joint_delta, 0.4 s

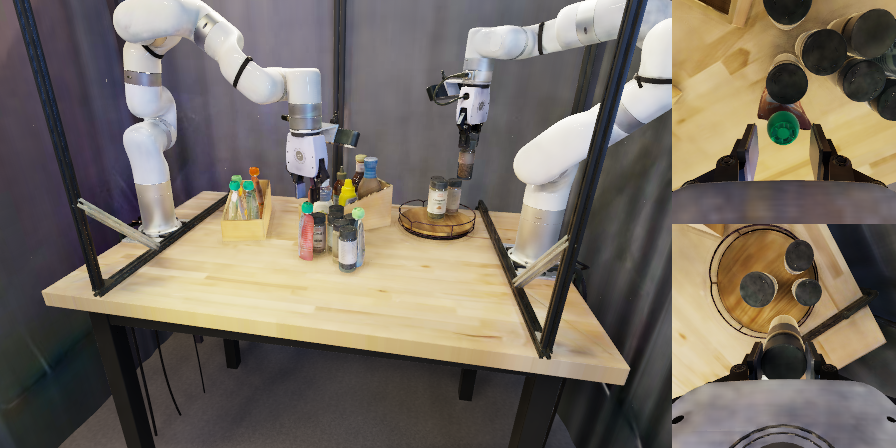R joints -40 -45 -7 35 -6 78 -6, 195 -367 272, 0 0 -100, 80 -60 0, 42. L joints 8 7 -19 63 3 56 -71, -81 51 176, 0 0 -100, -50 -87 0, 43. Camera -1010 -186 502, 91 16 -39, 17 -98 0

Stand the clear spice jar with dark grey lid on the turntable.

R481508480488491481505458 L500500500500500500500501
